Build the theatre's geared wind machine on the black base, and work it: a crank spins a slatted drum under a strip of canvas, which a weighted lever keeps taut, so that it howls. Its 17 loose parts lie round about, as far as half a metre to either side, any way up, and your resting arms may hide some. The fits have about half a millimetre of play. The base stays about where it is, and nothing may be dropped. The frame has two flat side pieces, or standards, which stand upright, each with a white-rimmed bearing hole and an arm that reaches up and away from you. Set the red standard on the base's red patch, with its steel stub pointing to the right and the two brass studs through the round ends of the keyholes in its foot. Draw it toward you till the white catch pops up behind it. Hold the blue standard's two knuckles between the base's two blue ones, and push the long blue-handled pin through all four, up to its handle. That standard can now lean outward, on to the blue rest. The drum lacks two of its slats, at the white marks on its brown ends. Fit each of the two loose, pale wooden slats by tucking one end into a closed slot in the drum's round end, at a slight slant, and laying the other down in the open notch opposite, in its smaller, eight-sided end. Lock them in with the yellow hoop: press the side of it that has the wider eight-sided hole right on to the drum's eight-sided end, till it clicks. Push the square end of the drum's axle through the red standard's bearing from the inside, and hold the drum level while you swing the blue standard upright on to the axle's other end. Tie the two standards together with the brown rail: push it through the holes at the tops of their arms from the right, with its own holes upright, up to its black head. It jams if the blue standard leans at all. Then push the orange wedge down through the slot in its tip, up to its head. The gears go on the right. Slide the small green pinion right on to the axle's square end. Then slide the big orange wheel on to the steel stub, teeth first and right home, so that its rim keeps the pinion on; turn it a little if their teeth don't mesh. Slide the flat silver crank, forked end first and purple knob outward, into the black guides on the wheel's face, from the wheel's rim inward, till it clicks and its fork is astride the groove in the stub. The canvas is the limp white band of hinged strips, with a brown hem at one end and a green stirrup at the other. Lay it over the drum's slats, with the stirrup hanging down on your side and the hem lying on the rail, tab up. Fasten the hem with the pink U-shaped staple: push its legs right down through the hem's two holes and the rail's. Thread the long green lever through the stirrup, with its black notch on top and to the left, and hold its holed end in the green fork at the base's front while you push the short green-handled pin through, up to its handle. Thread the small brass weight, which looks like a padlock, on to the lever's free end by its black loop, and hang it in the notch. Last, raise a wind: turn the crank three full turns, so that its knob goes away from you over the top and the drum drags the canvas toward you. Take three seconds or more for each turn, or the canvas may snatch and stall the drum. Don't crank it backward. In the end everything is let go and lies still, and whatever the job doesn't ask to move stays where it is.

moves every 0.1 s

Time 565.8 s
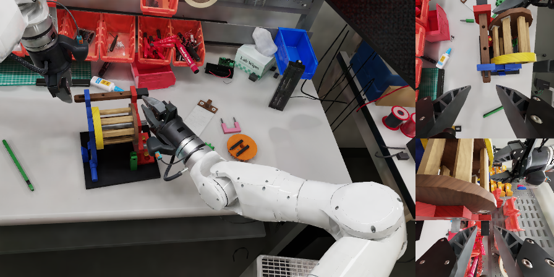C552 R491673405431500572500400500030e593626312 L444671399520598505523501403046e430605316

R508499494 L467497495502505503500
R505500497 L467499496502506504500
R502500498 L465502496502508504500
L462503495502508504500
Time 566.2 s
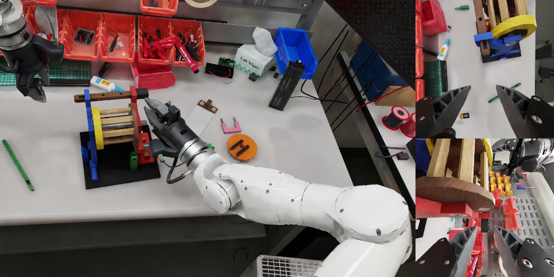C552 R493673404431500572500400500030e594626311 L430671397515599506512505401046e424604314

L462503495502509505500
L462503495502510506500
L463504496502509505500
L464505496503510505494
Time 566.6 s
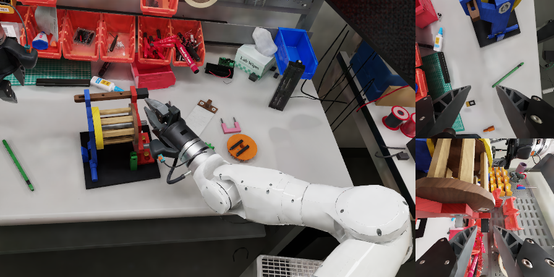C552 R493673404431500572500400500030e594626311 L415673396508599508496508400045e419604311

L463506495503511506494e490493489
L466506494502510506500e492493490
L464507494502509506500
L464508495503511506500
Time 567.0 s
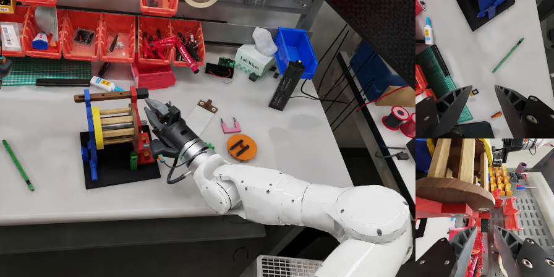C552 R493673404431500572500400500030e594626311 L401675394500599512479512403041e415602307

L469508495502510505500
L470509494502510505495
L467510495503511506495
L471509494502509505500
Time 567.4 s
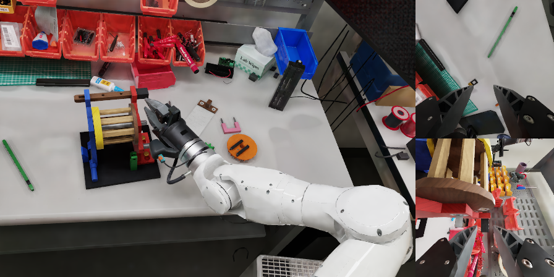C552 R493673404431500572500400500030e594626311 L388679393494599516464513408037e410601303

L472510494502510505500
L468512495503512506500
L474511494502509505500
L476512494502510505500
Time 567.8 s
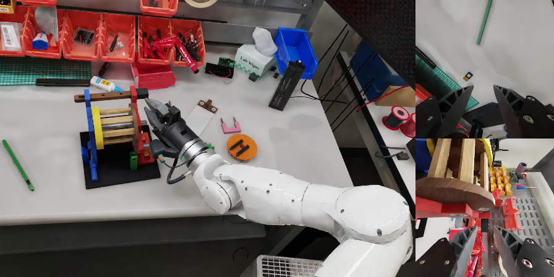C552 R493673404431500572500400500030e594626311 L377683392488597521448512415037e405601299

L472513495503513506500
L476512494501509505500
L478513494502509505500
L474516496503513506500
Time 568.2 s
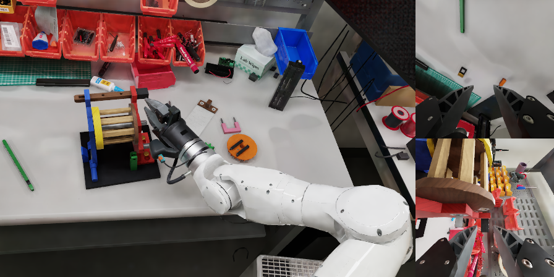C552 R493673404431500572500400500030e594626311 L367687391483595528434510426037e401602294

L479515493501509504500
L481515495502509504500
L476518496503514506500
L482516493501509504500
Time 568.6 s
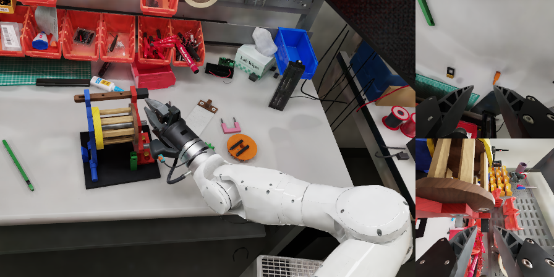C552 R493673404431500572500400500030e594626311 L357693389480592533422506438037e395606290

L486518495501507504500
L483518498503510505500
L484519494502508504500
L488517495501506503500
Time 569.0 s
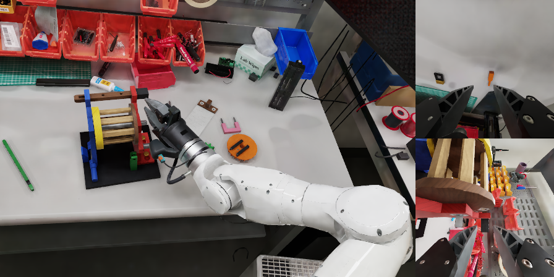C552 R493673404431500572500400500030e594626311 L352699388478590539415502448037e392609287

L491515498501506502500
L490515496501505502500
L490511496501503502500
L495507497
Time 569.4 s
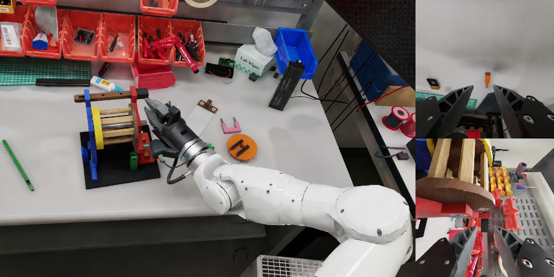C552 R493673404431500572500400500030e594626311 L348704388478588542411500454037e390611286

L497507498500501500500
L496507498500502501500
L494508497
L495508498500501501500
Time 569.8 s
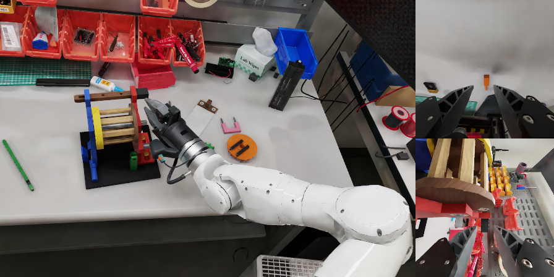C552 R493673404431500572500400500030e594626311 L348706388478588543410499456037e390612286

L494508498501502501500
L495506498
L497504497
L499501499
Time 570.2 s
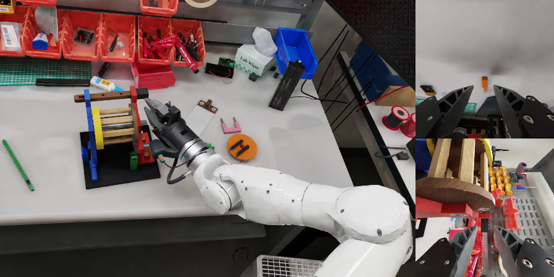C552 R493673404431500572500400500030e594626311 L346708388479587544409499458037e389613286

L498501499
L499501499
L499501499
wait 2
L498503501
L497505502500499500500
L498505504
L499504506501499501500
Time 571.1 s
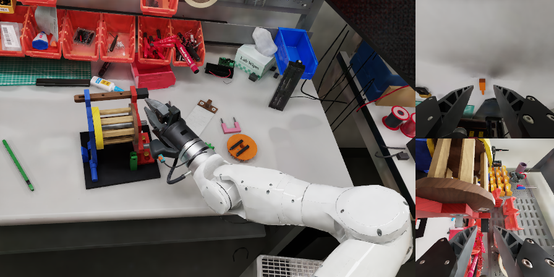C552 R493673404431500572500400500030e594626311 L345710388478587543410499456037e389615287

L499504506
L500505504
L499505505
L500503504
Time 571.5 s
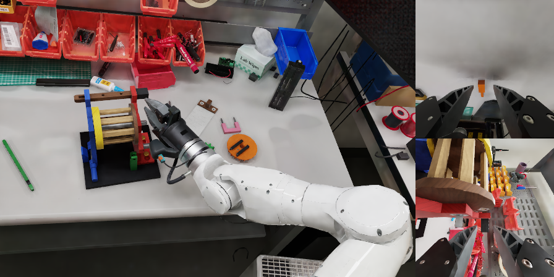C552 R493673404431500572500400500030e594626311 L344713389477587543410498456037e390616289

L500503505
L500504506
L500505505
L500503504
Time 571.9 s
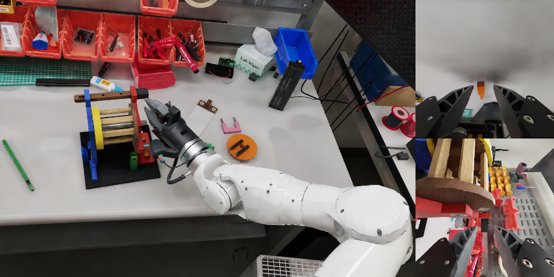C552 R493673404431500572500400500030e594626311 L343715390477587543410498455037e391617291

L500503505
L500504505
L501503504
L502500503
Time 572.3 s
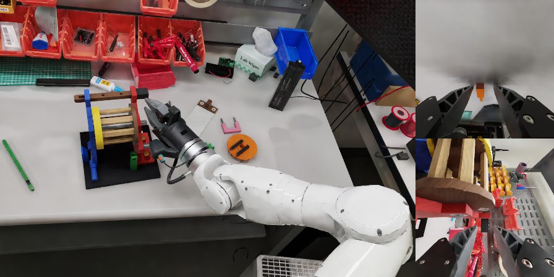C552 R493673404431500572500400500030e594626311 L343716391477587543410498455037e391619293

L502499503
L502499502
L502499502
L502499502
L502499502
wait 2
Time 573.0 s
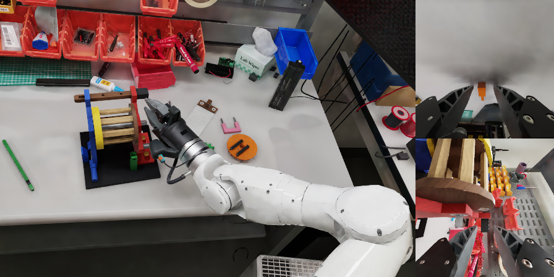C552 R493673404431500572500400500030e594626311 L343716392477587544410498456037e391619293

L500500500500499500464
L500500500500499500464
L500500500500500500478
L500500500500500500487
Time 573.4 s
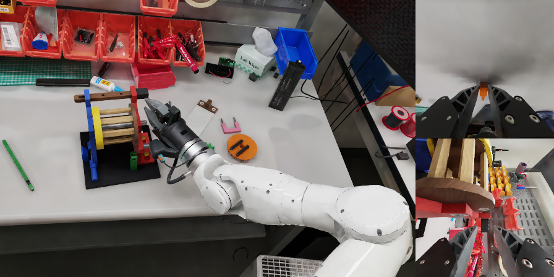C552 R493673404431500572500400500030e594626311 L343716392477587544411499455014e391618293

L500500500500500500487
L500500499500500500487
hold
hold
hold
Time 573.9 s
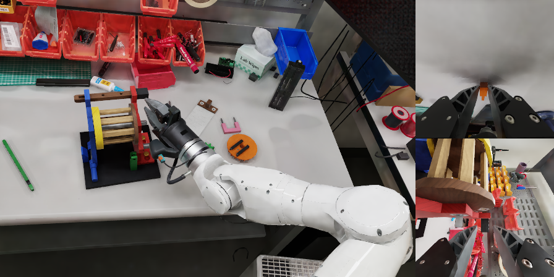C552 R493673404431500572500400500030e594626311 L344716392477587544410499455014e391618293

hold
L499495499
L500490500
L505484496500499499490
L509480492
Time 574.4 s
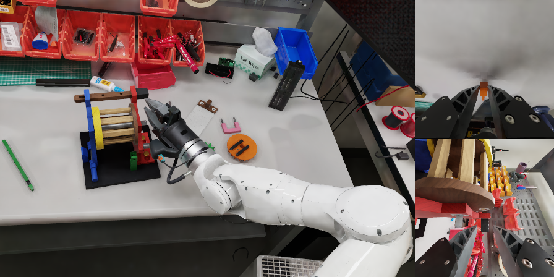C552 R493673404431500572500400500030e594626311 L344711391476587544411499455014e391616290

L518476487498498496490
L525474482497496494490
L532472480497494491490
L537473477496493489490
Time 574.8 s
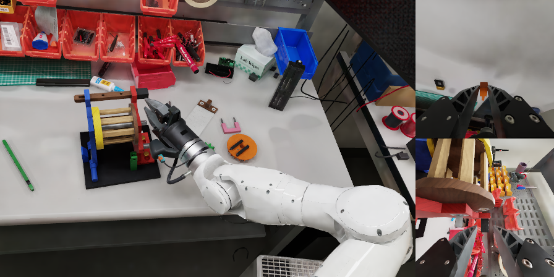C552 R493673404431500572500400500030e594626311 L354700383482591538415505448014e389609282

L538474480495492487490
L538476483495491486490
L536476486494491486490
L535476487494491486490
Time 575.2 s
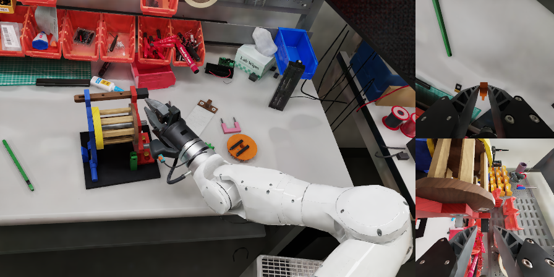C552 R493673404431500572500400500030e594626311 L371691375498596528425517436014e392602279

L533475490494490486490
L533476491494489486490
L532477494494489487490
L532478495494490486490e506496506
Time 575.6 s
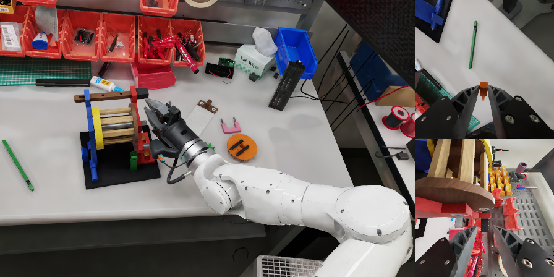C552 R493673404431500572500400500030e594626311 L385681371515597520442525423014e397596281

L531480497494491486490e501502505
L532481500495490486490
L520487501497494492490
L521487502496494492490
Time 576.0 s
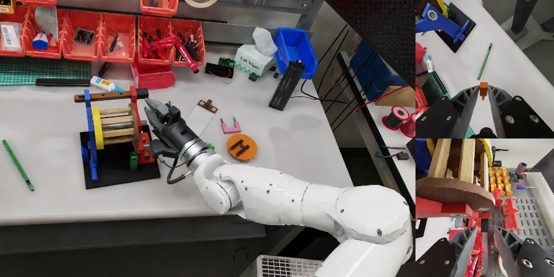C552 R493673404431500572500400500030e594626311 L396675370529594516456528415014e398596283

L528484502494491488490
L521487503497495491490e499503504
L520488504497494491490e499504504
L528485505495491487490
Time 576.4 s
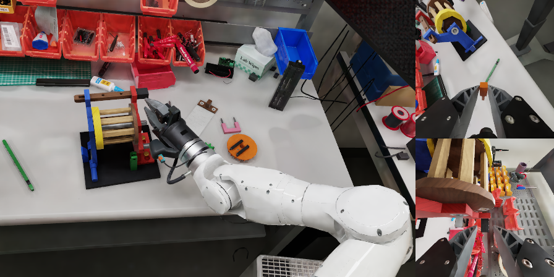C552 R493673404431500572500400500030e594626311 L406670371542590513470527408014e399597285

L520489505497494492490
L520489507497494492490
L528485508495491488490
L520489507497495491490
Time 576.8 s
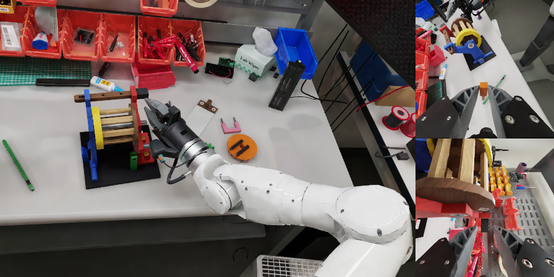C552 R493673404431500572500400500030e594626311 L415665373553584513484525404014e399598288

L520490508497495491490
L528487511495491488490
L520490508497494492490
L520490509497495492490
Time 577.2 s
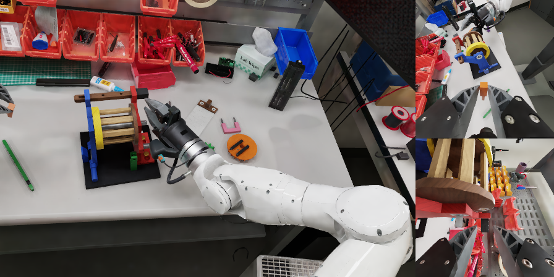C552 R493673404431500572500400500030e594626311 L424661376562577514497520402014e400599290

L527487514495491488490
L520491511497494491490
L519492512497494491490
L526488517496492488490
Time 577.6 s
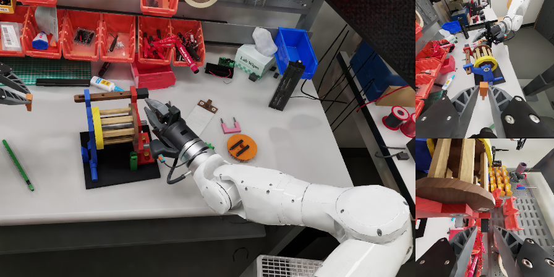C552 R493673404431500572500400500030e594626311 L433657381572567517510513401014e400601292

L520491513497494492490
L519492515497495493490
L525490520496493490490
L522493518497494491490
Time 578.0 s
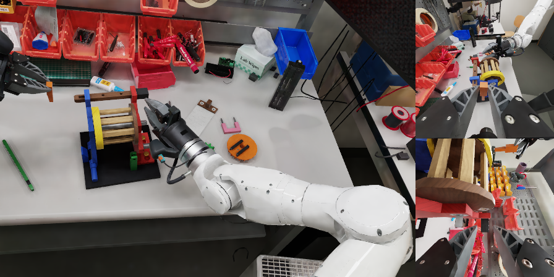C552 R493673404431500572500400500030e594626311 L442653388578559520521506402014e402603296

L518496518498496493490
L518498520498496494490
L518499518498496495490e503510511
L511498511499498497490e499508505
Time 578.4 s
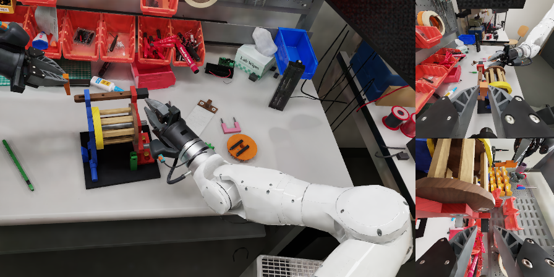C552 R493673404431500572500400500030e594626311 L448653394581553523526500404014e404605300

L508499509500499497490
L506501510
L507503509500499498490
L507501508500499498490
